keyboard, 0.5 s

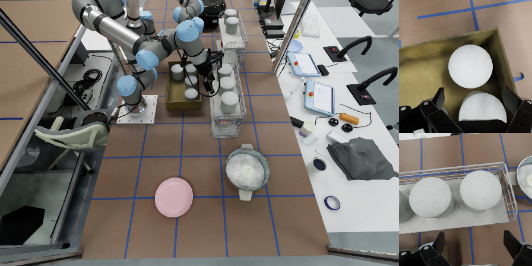R 66 672 651, 37 93 -3, -7 0 -100, 87. L -127 867 1073, -37 93 7, 18 0 98, 87. Camera 1008, -1 87 49, 100 1 0

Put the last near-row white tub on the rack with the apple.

L> a1 f24 s1
